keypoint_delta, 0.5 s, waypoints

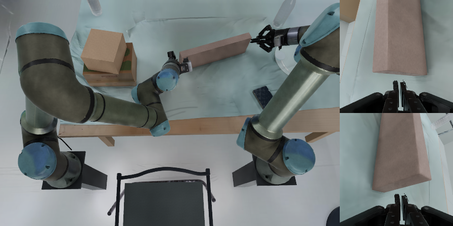R 415 918 781, -69 60 41, -23 -71 67, 5. L 14 909 646, 12 67 74, 22 71 -67, 5. Camera 993, -1 92 39, 100 1 0

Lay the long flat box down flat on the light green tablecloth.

R494508498501503497499497503 L504516502501503497499497503
